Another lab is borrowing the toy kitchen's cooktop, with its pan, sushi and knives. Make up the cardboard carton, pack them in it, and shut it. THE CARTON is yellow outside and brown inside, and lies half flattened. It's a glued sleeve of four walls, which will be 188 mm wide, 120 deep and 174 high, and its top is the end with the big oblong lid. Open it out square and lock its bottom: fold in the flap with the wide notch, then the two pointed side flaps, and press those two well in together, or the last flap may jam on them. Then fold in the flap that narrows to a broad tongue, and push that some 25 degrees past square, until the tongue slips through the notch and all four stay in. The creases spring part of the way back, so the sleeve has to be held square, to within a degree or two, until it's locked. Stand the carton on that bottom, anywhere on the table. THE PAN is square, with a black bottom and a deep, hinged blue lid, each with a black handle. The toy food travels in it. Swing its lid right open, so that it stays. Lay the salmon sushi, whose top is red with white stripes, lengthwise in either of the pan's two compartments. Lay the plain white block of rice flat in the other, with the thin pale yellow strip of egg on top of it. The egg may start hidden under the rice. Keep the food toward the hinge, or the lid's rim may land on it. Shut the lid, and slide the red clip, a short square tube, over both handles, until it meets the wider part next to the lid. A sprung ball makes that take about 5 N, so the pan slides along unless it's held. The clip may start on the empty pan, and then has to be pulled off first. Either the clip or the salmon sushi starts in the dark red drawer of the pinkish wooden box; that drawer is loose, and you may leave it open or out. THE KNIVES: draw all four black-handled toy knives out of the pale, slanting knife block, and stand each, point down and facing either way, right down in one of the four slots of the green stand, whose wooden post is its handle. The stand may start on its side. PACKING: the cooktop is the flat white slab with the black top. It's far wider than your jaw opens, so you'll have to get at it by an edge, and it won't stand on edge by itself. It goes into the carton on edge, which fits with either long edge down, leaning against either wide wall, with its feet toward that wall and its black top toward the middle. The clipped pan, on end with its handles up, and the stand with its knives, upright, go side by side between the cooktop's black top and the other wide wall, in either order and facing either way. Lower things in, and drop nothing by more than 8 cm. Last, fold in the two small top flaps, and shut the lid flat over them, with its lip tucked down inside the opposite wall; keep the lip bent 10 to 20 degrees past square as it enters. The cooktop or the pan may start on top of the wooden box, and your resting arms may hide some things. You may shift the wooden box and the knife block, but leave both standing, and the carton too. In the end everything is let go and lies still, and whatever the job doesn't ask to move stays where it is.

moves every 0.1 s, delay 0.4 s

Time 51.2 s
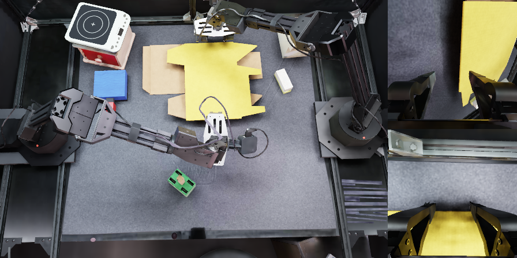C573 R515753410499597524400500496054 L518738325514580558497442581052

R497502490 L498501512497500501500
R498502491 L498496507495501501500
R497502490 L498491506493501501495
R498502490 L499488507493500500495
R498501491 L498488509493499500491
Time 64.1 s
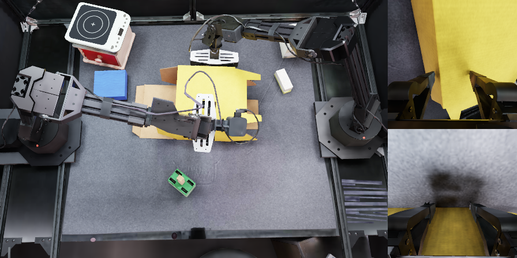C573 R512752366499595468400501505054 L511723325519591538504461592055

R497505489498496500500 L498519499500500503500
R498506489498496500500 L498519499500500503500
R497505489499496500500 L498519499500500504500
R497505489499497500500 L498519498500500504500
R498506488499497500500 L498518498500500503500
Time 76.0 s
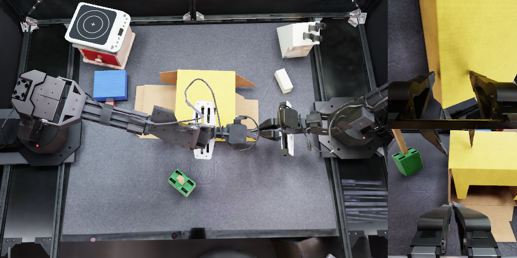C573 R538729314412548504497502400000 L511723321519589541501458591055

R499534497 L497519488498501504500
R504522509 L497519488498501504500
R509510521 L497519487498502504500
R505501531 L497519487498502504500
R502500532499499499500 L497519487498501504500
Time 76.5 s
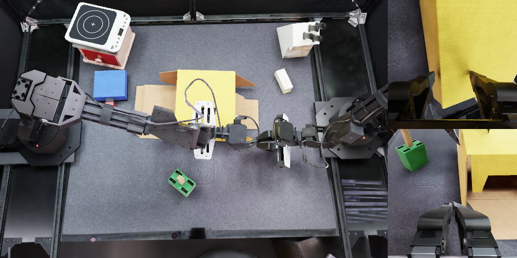C573 R537737309413549504495499400000 L511723321519589541501458591055

R494498531 L496520488498501505500
R488499529 L497519488498501504500
R480499523 L496520488498501504500
R472497519 L496520489498501504500
R468498511 L497519487498502504500
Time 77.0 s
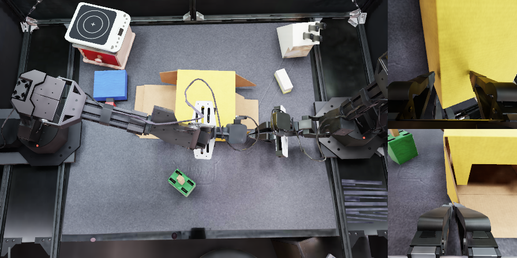C573 R537742319413549503497500400000 L511723321519589541501458591055

R464497507 L497520488498501504500
R488492502 L497520488498501504500
R514485500 L497519488498501504500
R524484500 L497519488498501504500
R529483507500500503500 L497519488498501504500
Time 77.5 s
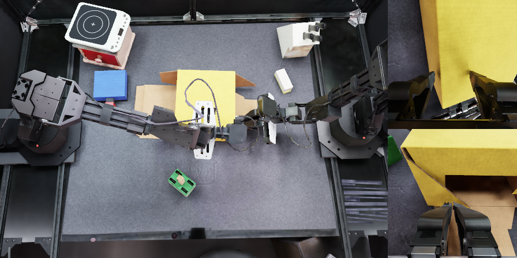C573 R528743327414551503497500400000 L511723321519589541501458591055

R532484514499500503500 L497519488498501504500
R526486515499501503500 L497520488498501504500
R517487522500500504500 L496519488498501504500
R512488528500499505500 L496520487498502504500
R509489529501500505500 L497519488498501504500
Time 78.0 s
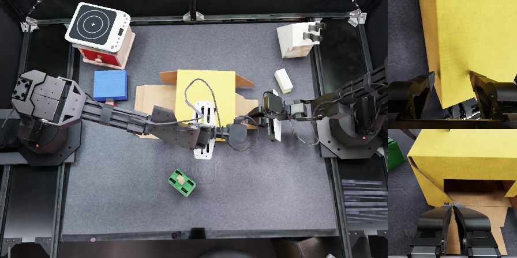C573 R533738329413549502498500400000 L511723321519589541501458591055

R507489529501499505500 L497520487498501504500
R505488530500498505500 L497520487498502504500
R503488531500499505500 L497519488498501504500
R501491534501499502500 L497519488498501504500
R498492535500499499500 L497519488498501504500
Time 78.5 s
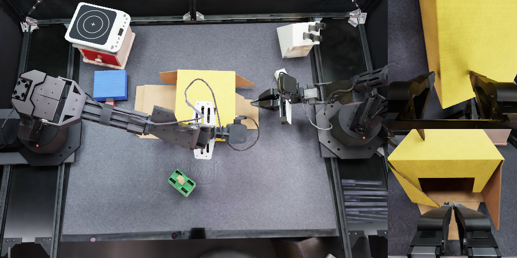C573 R540733341410544503496499400000 L511723321519589541501458591055

R498494534 L496520488498501504500
R498496535501499495500 L496520487498502504500
R496497539500499492500 L497519488498501504500
R497497537501500492500 L497520487498502504500
R499511523502500495500 L497519487498502504500
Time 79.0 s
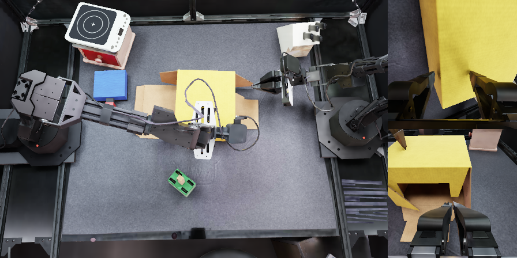C573 R540729355409541502497498400000 L511723321519589541501458591055

R499524511 L497519488498501504500
R499532505 L497520487498502504500
R499533504 L497519488498501504500
R501520490 L497519488498501504500
R504508476 L497519487498502504500
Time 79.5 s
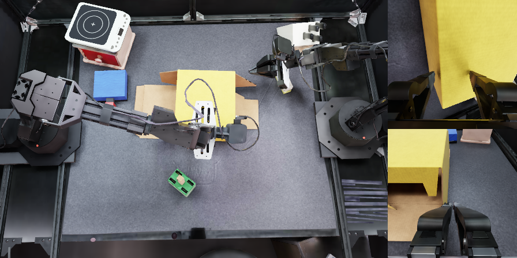C573 R539732367413549501498499400000 L511723321519589541501458591055

R500501466 L497519488498501504500
R496498465 L497519488498501504500
R488497467 L497519488498501504500
R483498469 L497520488498501504500
R476498476 L497519488498501504500
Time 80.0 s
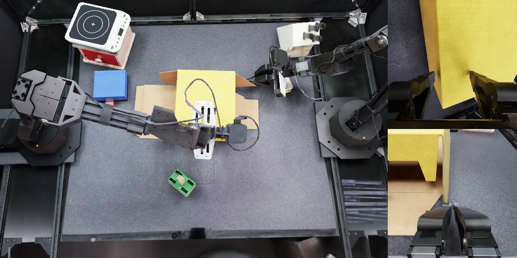C573 R540742364413549502497499400000 L511723321519589541501458591055

R472498480 L497519488498501504500
R468497490 L497519488498501504500
R465498497 L497519487498501504500
R487497499501500500523 L497519488498502504500
R509496498501500500523 L496520488498501504500
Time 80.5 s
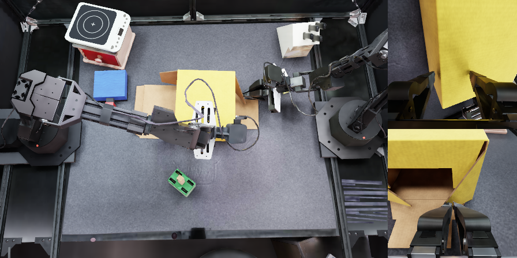C573 R533742351413549502496498400000 L511723321519589541501458591055

R524496496501500501538 L497519488498501504500
R530496496501500502524 L497520488498501504500
R526498488500500501522 L497519488498501504500
R521499480501500501511 L497519489498501504500
R513501472501499501506 L497519488498501504500
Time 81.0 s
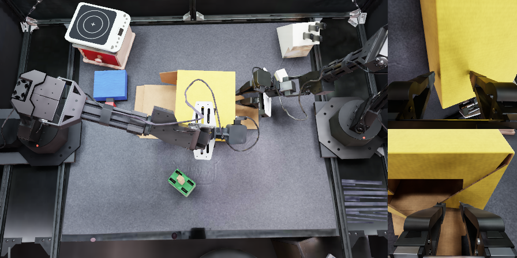C573 R528743348414550502497498400026 L511723321519589541501458591055

R506502468 L497519488498501504500
R494502478 L497519488498501504500
R486502490 L497519488498501504500
R480500499 L496520489498501504500
R476499502 L497520488498502504500
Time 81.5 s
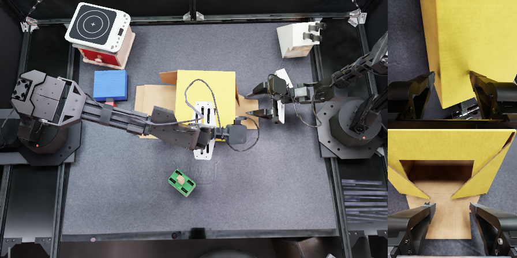C573 R537744342413549503496500400054 L511723321519589541501458591055

R474498501 L497520488498502504500
R474498501 L497520489498501504500
R475497501 L497520488498501504500
R476496500 L497520488498501504500
R480496500 L497520488498501504500
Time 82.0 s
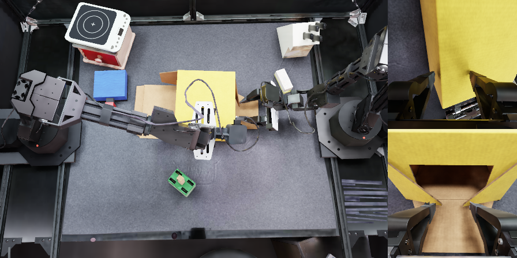C573 R531745338413550503497500400054 L511723321519589541501458591055

R486496500 L497519489498501504500
R487495499 L497519488498501504500
R487495499 L497519488498501504500
R486495499 L497519488498501504500
R485494500 L496520488498502505500
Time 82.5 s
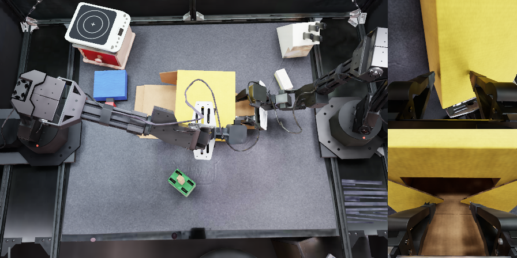C573 R524746339414550503497500400054 L511723321519589541501458591055

R486494498 L497520488498502504500
R487493499 L497519488498501504500
R490493499 L497519488498502504500
R492494499 L497519488498501504500
R493493499 L497519488498501504500
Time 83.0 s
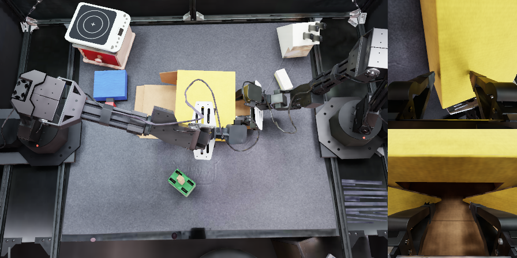C573 R520746339414551503496500400054 L511723321519589541501458591055

R493493498 L497519488498501504500
R493493498 L497519488498502504500
R494494498 L497520489498502504500
R496495499 L497520488498501504500
R497496500 L497520488498501504500
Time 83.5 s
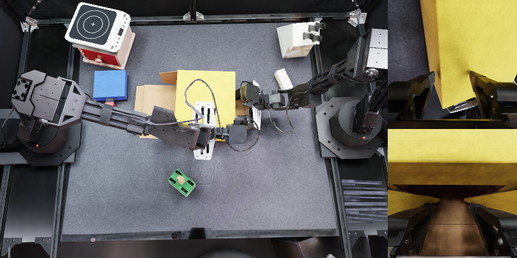C573 R519746339414551503496500400054 L511723321519589541501458591055

R498497500 L497520489498501505500
R499497500 L497519488498502504500
R499497500 L496520488498502505500
R500498501 L497519489498501504500
L496520490498501504500
L497520489498502504500
L497520489498501504500
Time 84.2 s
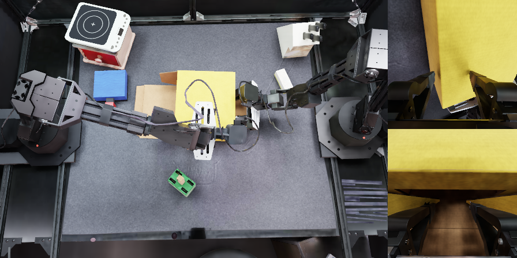C573 R518745339413550502497499400054 L511723320519589541501459591055

L497520489498501504500
L497520490499501504500
L497520489498501504500
L497520490498501505500
L497520489498502504500
L496520490499501505500
L496520490498501504500
R514499499 L496519489498502504500
R528498498 L497520490498502504500
R540499498 L497521490499502505500
R546502498500501497500 L497521490499502505500
R548504498500501497500 L496520491499501505500
R548504498500501497500 L497520489498501504500
R542506498499501490464 L497519490499501504500
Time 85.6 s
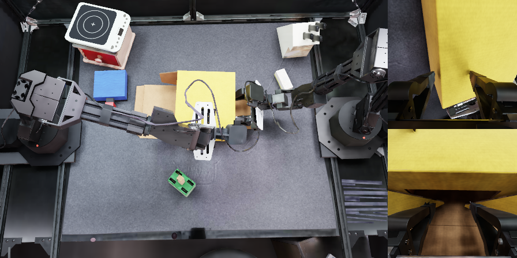C573 R522742338412547501498499400054 L511723320519589540501459591055

R535507497499500482464 L496520491499501505500
R532510497498500477460 L497519490498501504500
R532511498499500476477 L497519490498502504500
R528511501500500476493 L497520491499501504500
R522510501501499479500 L497520490499502504500
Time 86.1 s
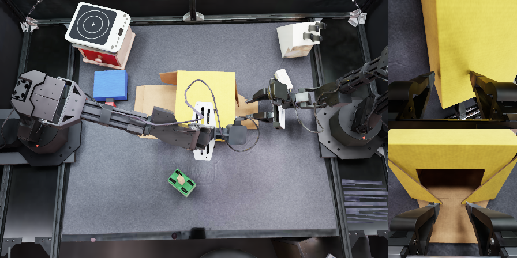C573 R537740338413550502497499400032 L511723320519589540501459591055

R516509503503498484500 L497519490498501504500
R511507504504498489500 L497519490498501504500
R510511503503498487500 L497519490498502504500
R508511501502498488500 L497520489498501504500
R507510503503497488500 L497520490499501504500
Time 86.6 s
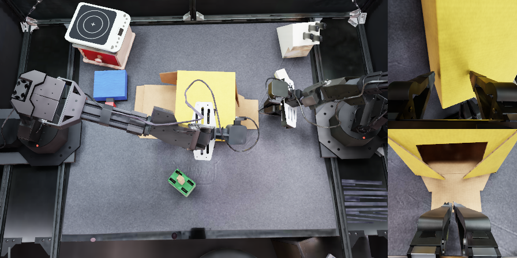C573 R548742337431573500495496400000 L511723320519589540501459591055

R507511504503497489500 L497520490499502504500
R506512504503497488500 L497519490498501504500
R505513504503498488500 L497519489498501504500
R503513503503497488500 L497519490498501504500
R502512503502497489500 L497519490499502504500
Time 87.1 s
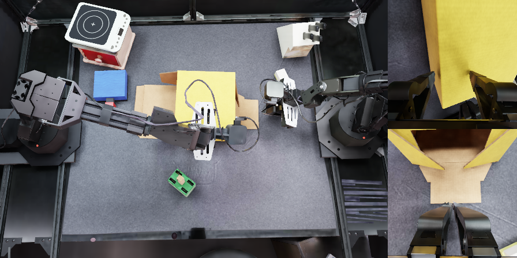C573 R551743337442581500494497400000 L511723320519589540501459591055

R501509503502497493500 L497520489498501504500
R500506503502498496500 L497519490499501504500
R500505503 L497519490499502504500
R499504502 L497520490498501504500
R499504502 L497519490498501504500
